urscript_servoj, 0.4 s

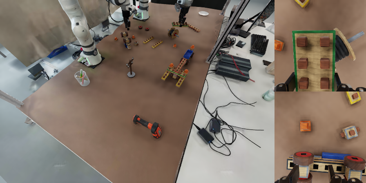R joints 48 -3 28 -142 2 140 21, 113 -73 153, 0 0 -100, 80 -59 0, 54. L joints -15 28 -15 -97 7 122 118, 584 218 170, -4 0 -100, -50 86 2, 64. Camera 821 -1087 765, -29 48 -83, 87 49 -2
servoj([0.8309, -0.0463, 0.4800, -2.4795, 0.0345, 2.4387, 0.3621]) # right
rq_move(100) # right
servoj([-0.2697, 0.4939, -0.2700, -1.6855, 0.1273, 2.1342, 2.0536]) # left
rq_move(70) # left

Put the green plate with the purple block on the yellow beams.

servoj([-0.3172, 0.4231, -0.3136, -1.8012, 0.1766, 2.2012, 2.1083]) # left
rq_move(188) # left
